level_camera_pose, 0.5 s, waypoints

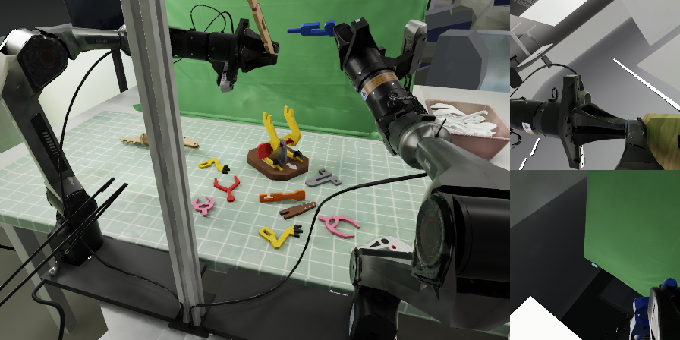R 155 103 616, -28 -43 86, 27 82 50, 7. L 35 157 691, 98 8 -17, 18 -61 77, 24. Camera 531, 0 54 84, 100 0 0
R539526404472457586527582550007 L509539423598508483518439577024

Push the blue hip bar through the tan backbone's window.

R533522401467452581527578557000 L509539423598508483518439577000
